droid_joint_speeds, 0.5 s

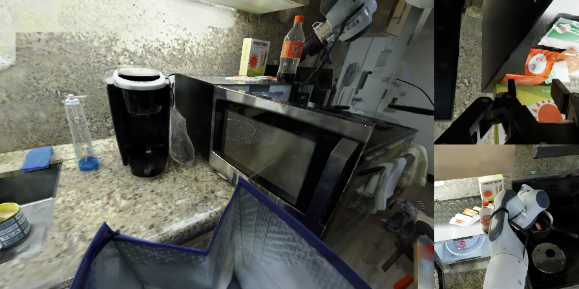R joints 5 27 -40 -82 61 130 -62, 766 -286 337, 70 14 -70, -14 99 6, 44. Camera 338 583 365, 61 -66 -43, -71 -70 7

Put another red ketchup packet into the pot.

[0.02, -0.04, 0.03, -0.04, 0.04, 0.03, -0.04, 0.50]
